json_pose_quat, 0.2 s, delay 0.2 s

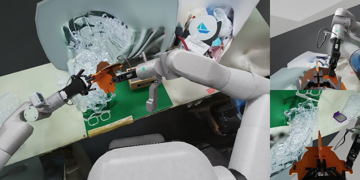R 393 59 298, 22 72 -66, -49 67 56, 4. L 394 147 338, 33 -90 29, -87 -41 -27, 3. Camera 119 20 844, 37 -5 -93, -15 -99 0
{"right": {"position": [0.393, 0.059, 0.298], "rotation": [0.204, -0.192, 0.890, 0.360], "gripper": 0.004}, "left": {"position": [0.394, 0.147, 0.338], "rotation": [0.361, 0.435, -0.407, 0.717], "gripper": 0.003}}

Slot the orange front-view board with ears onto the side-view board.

{"right": {"gripper": 0.000}, "left": {"position": [0.393, 0.152, 0.331], "gripper": 0.000}}
